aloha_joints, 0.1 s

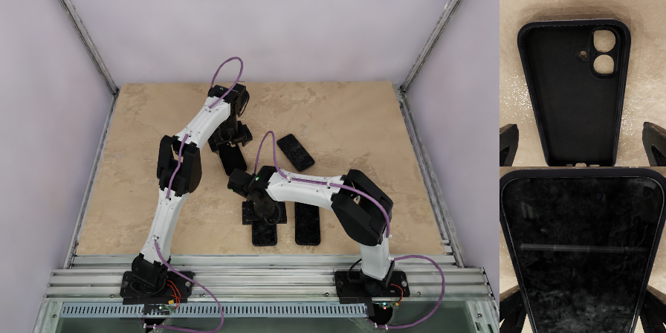R joints 58 112 78 -57 0 57, 182 -3 26, -3 -2 -100, 2 -100 2, 76. L joints -25 143 134 -82 0 -44, 437 107 47, -1 1 -100, 34 -94 -1, 87. Camera -157 28 950, 50 1 -87, 0 -100 -1
[-0.430, 2.496, 2.336, -1.424, 0.001, -0.776, 0.99, 1.018, 1.962, 1.366, -0.997, -0.008, 1.001, 0.86]

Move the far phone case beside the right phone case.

[-0.430, 2.496, 2.336, -1.424, 0.001, -0.776, 1.00, 1.020, 1.977, 1.372, -0.961, -0.004, 1.020, 0.39]
